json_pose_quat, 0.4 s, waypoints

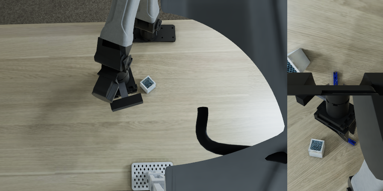R 173 -106 32, -1 1 -100, 25 -97 -1, 30. Camera 469 -27 769, -29 0 -96, 3 100 -1
{"arm": {"position": [0.173, -0.106, 0.032], "rotation": [0.005, -0.992, -0.128, 0.006], "gripper": 0.030}}

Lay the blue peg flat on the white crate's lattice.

{"arm": {"position": [0.172, -0.105, 0.015], "rotation": [0.005, -0.991, -0.136, 0.006], "gripper": 0.031}}
